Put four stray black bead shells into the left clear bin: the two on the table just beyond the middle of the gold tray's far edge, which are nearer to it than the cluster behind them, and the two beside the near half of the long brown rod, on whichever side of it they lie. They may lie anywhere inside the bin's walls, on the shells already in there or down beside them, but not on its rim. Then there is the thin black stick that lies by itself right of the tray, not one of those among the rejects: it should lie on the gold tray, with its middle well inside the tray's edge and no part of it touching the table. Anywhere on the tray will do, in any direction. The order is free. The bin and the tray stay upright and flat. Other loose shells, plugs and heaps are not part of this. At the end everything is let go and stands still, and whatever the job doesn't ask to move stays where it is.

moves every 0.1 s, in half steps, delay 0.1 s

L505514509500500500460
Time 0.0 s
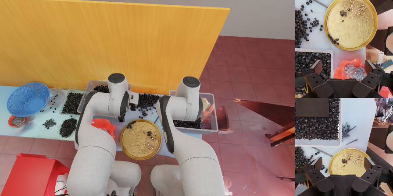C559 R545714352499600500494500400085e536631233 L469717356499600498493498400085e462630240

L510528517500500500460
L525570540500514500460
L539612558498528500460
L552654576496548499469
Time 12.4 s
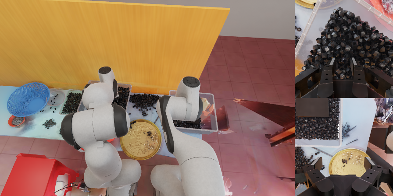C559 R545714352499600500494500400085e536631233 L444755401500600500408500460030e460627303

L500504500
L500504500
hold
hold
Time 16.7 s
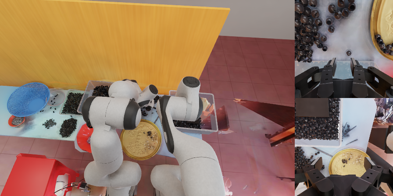C559 R545714352499600500494500400085e536631233 L474777395455589505488500401030e469635319

hold
hold
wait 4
L492514497
L485528494
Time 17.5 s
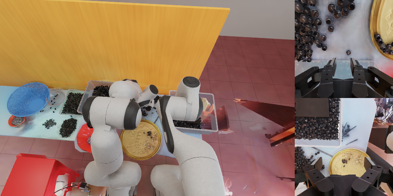C559 R545714352499600500494500400085e536631233 L474777395454589505488499401030e469635319

L477542491
L475554489
L482556487
L486552486
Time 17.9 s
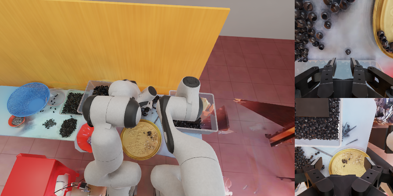C559 R545714352499600500494500400085e536631233 L470782395453588505488499401030e469637322

L492542485
L494534485
L498522488
L501512490
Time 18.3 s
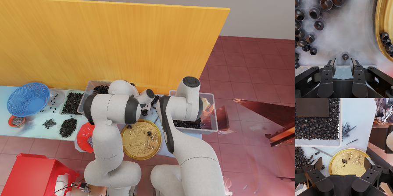C559 R545714352499600500494500400085e536631233 L468787393453588504488499401030e468639325

L505506493
L505504493
L505504493
L505504493
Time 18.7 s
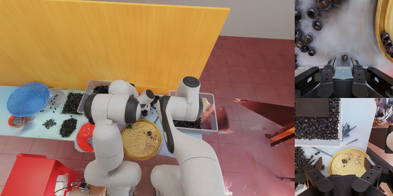C559 R545714352499600500494500400085e536631233 L468787393453588504488499401030e468639325

L503504492
L501502492
L499500494
L499498496
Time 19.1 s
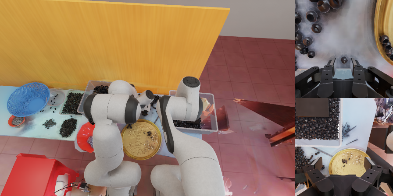C559 R545714352499600500494500400085e536631233 L468788393454589505488499401030e468639325

L499498496
L499498496
L499498496
L499498496
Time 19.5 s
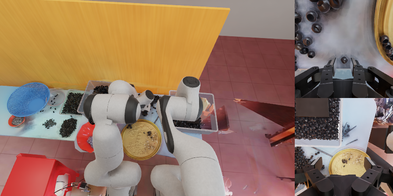C559 R545714352499600500494500400085e536631233 L468788393455589505488500401030e468639325

L499498496
L499498496
hold
hold
hold
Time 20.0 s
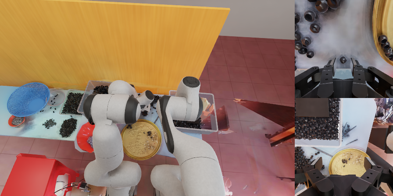C559 R545714352499600500494500400085e536631233 L468788392455589505488499401030e468639325

hold
hold
hold
L500498502500500500470
L500498502502500500470
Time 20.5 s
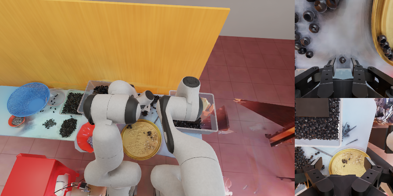C559 R545714352499600500494500400085e536631233 L468788392455589505488499401029e468639325

L500498502500500500471
L502500502500500500486
L508486501500500500487
L516472502500500500487
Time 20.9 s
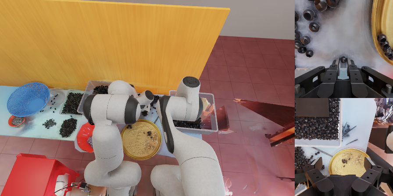C559 R545714352499600500494500400085e536631233 L468788392455589505488499401013e468638324

L536428499500500498487
L551388495
L559346494497500492490
L561318494496502483490
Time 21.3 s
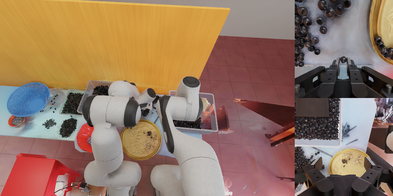C559 R545714352499600500494500400085e536631233 L475777393456590505489500401013e469634317

L542306500496502473490
L522304505496502467490
L469332524495502461490
L428360541493502459490
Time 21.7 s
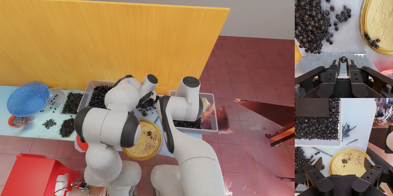C559 R545714352499600500494500400085e536631233 L480748395470595504489501401013e469626299

L387428558492502457490
L363484572492502457490
L365544577491502460490
L378580579493504465490
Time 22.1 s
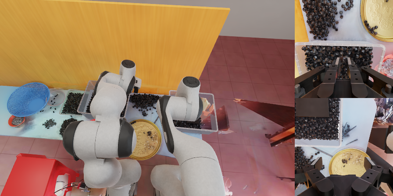C559 R545714352499600500494500400085e536631233 L458737401489599502489501401013e464624294

L415600575495504475490
L444606569496504483490
L480588558497504490490
L502564547499504492490
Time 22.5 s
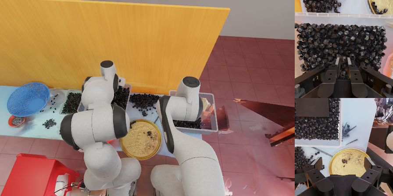C559 R545714352499600500494500400085e536631233 L443751407497600500490499401013e459628304

L513534536499504492490
L512514530501504492490
L513502526501504494490
L513500524501504494490
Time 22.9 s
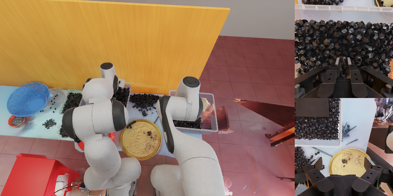C559 R545714352499600500494500400085e536631233 L443755409497600499489499401013e458630310

L513502522501502494517
L513502520501502494517
L512504518501502494517
L510506513499502496509
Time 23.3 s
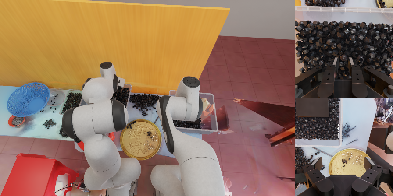C559 R545714352499600500494500400085e536631233 L444755410499600500489500401030e458630310

L507508509
L503506504
hold
hold
